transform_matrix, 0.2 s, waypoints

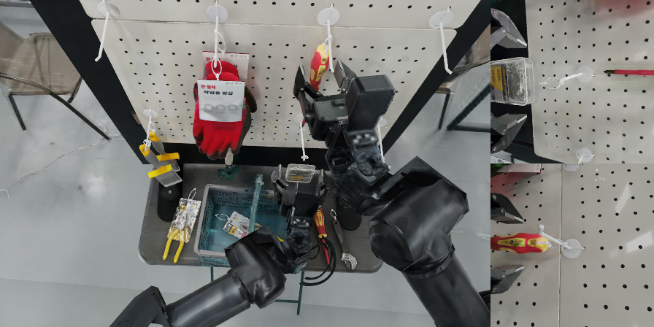R 712 -35 605, 97 25 -5, 25 -97 -3, 60. L 663 -43 324, 98 -4 -21, -4 -100 0, 91. Camera 302 54 1060, 44 4 -90, 9 -100 -1
right matrix: 0.054 0.251 0.967 0.712 -0.014 -0.968 0.252 -0.035 0.998 -0.027 -0.049 0.605; gripper: 0.060
left matrix: 0.207 -0.043 0.977 0.663 -0.007 -0.999 -0.042 -0.043 0.978 0.002 -0.208 0.324; gripper: 0.091

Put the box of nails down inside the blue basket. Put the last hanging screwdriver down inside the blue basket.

right matrix: 0.052 0.249 0.967 0.712 -0.014 -0.968 0.250 -0.037 0.999 -0.026 -0.047 0.605; gripper: 0.056
left matrix: 0.208 -0.044 0.977 0.662 -0.009 -0.999 -0.043 -0.043 0.978 0.000 -0.208 0.324; gripper: 0.088
